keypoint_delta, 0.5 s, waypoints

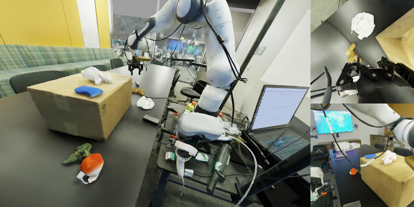R -149 256 954, 0 100 0, -72 0 -69, 83. Camera 512, 7 49 87, 99 -15 0

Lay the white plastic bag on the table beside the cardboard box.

R426395347441498528562500476
